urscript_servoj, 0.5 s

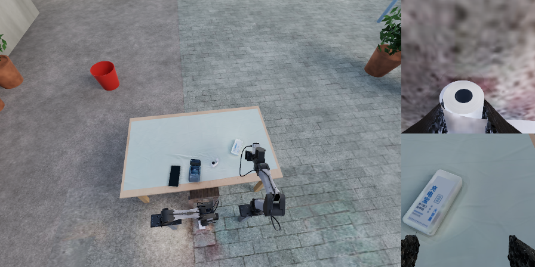R joints -5 72 47 -13 -1 -1, 374 -343 681, 78 -6 -62, -8 -100 0, 75. L joints -85 210 119 -12 -1 2, 20 54 18, -1 21 -98, -100 -5 0, 27. Camera -199 92 1910, 53 -5 -85, -10 -99 0
servoj([-0.0893, 1.2499, 0.8162, -0.2318, -0.0162, -0.0121]) # right
rq_move(53) # right
servoj([-1.4893, 3.6573, 2.0822, -0.2107, -0.0188, 0.0298]) # left
rq_move(183) # left

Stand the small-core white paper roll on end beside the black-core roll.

servoj([-1.4922, 3.4233, 1.7824, -0.1310, -0.0345, 0.0120]) # left
rq_move(196) # left
